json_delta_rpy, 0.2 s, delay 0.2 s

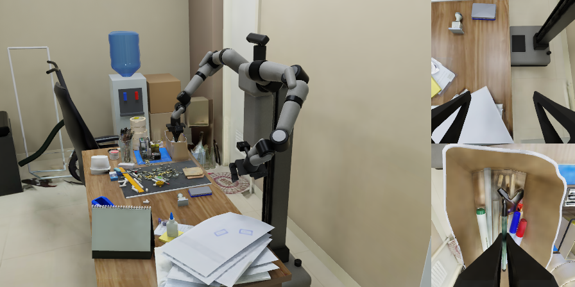R 362 -375 92, 1 0 -100, 100 -3 1, 6. L 292 461 207, 1 -57 -82, -100 1 -1, 89. Base. Camera 838 1715 847, -30 -89 -34, -95 32 0

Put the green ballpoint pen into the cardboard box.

{"right": {"position": {"x": -1.2, "y": 1.4, "z": -12.1}, "rotation": {"roll": 0.0, "pitch": 0.2, "yaw": 0.0}, "grip": 0.00}, "left": {"grip": 1.00}}
